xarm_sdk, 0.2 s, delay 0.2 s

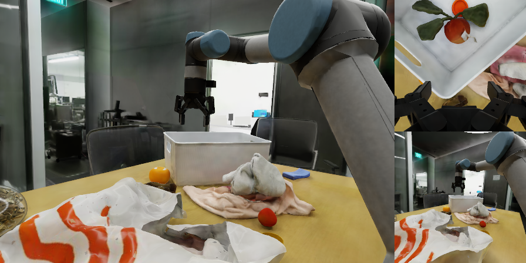R 723 -136 221, -1 1 -100, -96 -29 0, 85. Camera 107 493 301, 68 -72 -12, -72 -69 4
arm.set_servo_cartesian([723.3, -135.7, 220.7, 179.8, 0.5, -73.3])
arm.set_gripper_position(848)

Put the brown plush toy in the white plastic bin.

arm.set_servo_cartesian([729.1, -37.8, 168.0, 179.8, 0.2, -74.8])
arm.set_gripper_position(850)
